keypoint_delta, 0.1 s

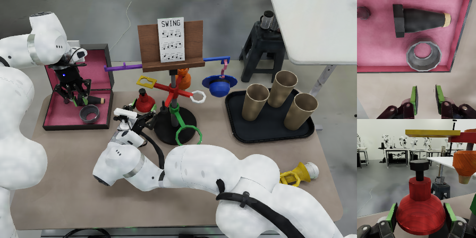R -136 848 616, 36 3 93, 93 -6 -36, 78. L -392 845 621, 11 95 -28, 99 -8 14, 33. Camera 982, -1 84 54, 100 1 0

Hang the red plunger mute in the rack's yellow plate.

R501501510539496485464504512 L493510514484505498492500504
